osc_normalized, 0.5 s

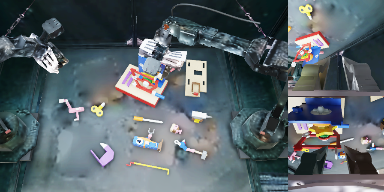R 175 -80 172, -26 15 -96, -46 -89 -1, 35. L 201 240 235, 38 -48 -79, 76 65 -2, 25. Camera -313 -21 961, 45 -1 -89, -1 -100 1

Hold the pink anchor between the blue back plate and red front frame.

[-0.007, -0.004, 0.081, 0.005, 0.003, -0.004, -0.29, 0.003, 0.000, -0.043, 0.019, 0.069, 0.049, 0.07]
